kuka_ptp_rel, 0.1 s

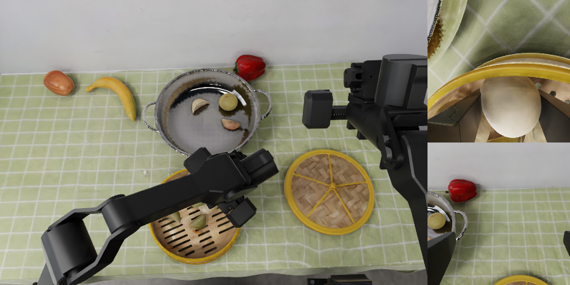R joints 1 70 73 -44 0 0, 354 -296 289, 76 0 -65, 0 -100 0, 86. L joints -61 124 97 -58 -18 -9, 258 -53 52, 31 8 -95, -73 -62 -29, 41. Camera 26 -47 806, 42 0 -91, -2 -100 -1

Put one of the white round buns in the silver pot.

L: PTP_REL {A1 -0.50, A2 -0.77, A3 1.55, A4 -2.58, A5 -0.03, A6 -0.46}
L: GRIP(41.1)
